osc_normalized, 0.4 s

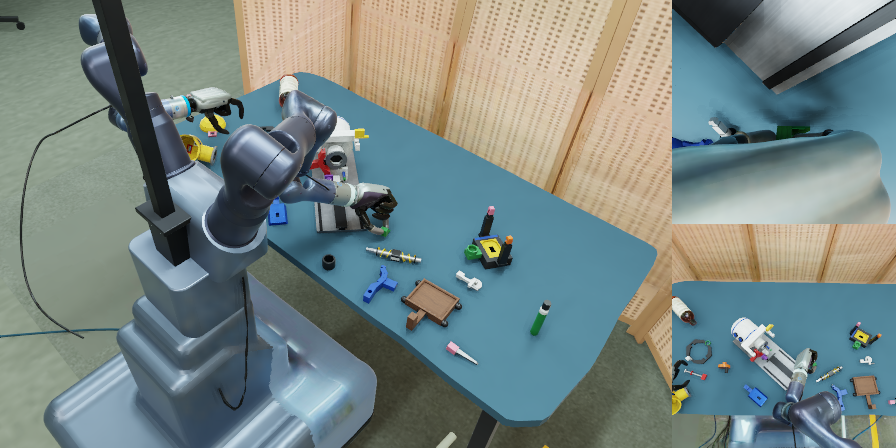R 405 -151 21, -6 -52 -85, 97 17 -17, 14, tips -9 95 113, -27 108 145, -30 77 98, -43 78 81, -58 81 72. L 339 373 128, 37 -45 -82, 93 13 35, 56, tips -2 84 128, 14 128 150, 17 78 90, 32 83 76, 51 85 69. Camera -399 -758 994, 52 50 -69, 70 -71 1

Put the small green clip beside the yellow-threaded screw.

[0.001, 0.000, -0.014, 0.000, 0.000, 0.000, 1.00, 0.000, 0.000, 0.000, 0.000, 0.000, 0.000, 0.000, 0.000, 0.000, 0.000, 0.000, 0.000, 0.000, 0.000, 0.000, 0.000, 0.000, 0.000, 0.000, 0.000, 0.000, -0.26, 0.000, 0.000, 0.000, 0.000, 0.000, 0.000, 0.000, 0.000, 0.000, 0.000, 0.000, 0.000, 0.000, 0.000, 0.000]
